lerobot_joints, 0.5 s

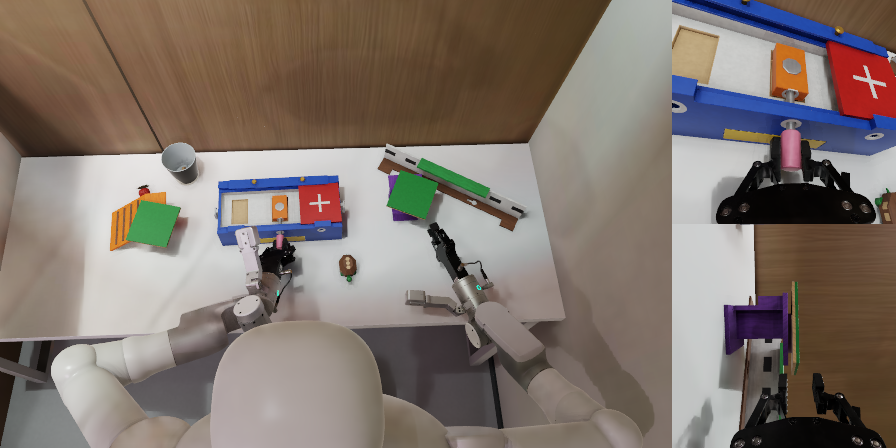R joints 10 68 -48 -95 -29 3 -30, 515 -290 91, 93 37 0, 0 0 100, 24. L joints -50 40 85 -111 -91 -15 60, 504 79 62, 86 -15 -50, 4 -94 34, 18. Camera 1 -25 1228, 43 -2 -90, -3 -100 1
{"right_j1.pos": 9.7, "right_j2.pos": 67.9, "right_j3.pos": -47.5, "right_j4.pos": -94.6, "right_j5.pos": -29.2, "right_j6.pos": 2.7, "right_j7.pos": -30.0, "right_grip.pos": 34, "left_j1.pos": -50.0, "left_j2.pos": 40.1, "left_j3.pos": 84.9, "left_j4.pos": -111.3, "left_j5.pos": -91.2, "left_j6.pos": -14.6, "left_j7.pos": 59.7, "left_grip.pos": 26}

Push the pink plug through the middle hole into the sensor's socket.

{"right_j1.pos": 9.7, "right_j2.pos": 67.9, "right_j3.pos": -47.5, "right_j4.pos": -94.6, "right_j5.pos": -29.2, "right_j6.pos": 2.7, "right_j7.pos": -30.0, "right_grip.pos": 33, "left_j1.pos": -50.6, "left_j2.pos": 39.5, "left_j3.pos": 84.4, "left_j4.pos": -109.3, "left_j5.pos": -92.2, "left_j6.pos": -13.8, "left_j7.pos": 58.2, "left_grip.pos": 0}
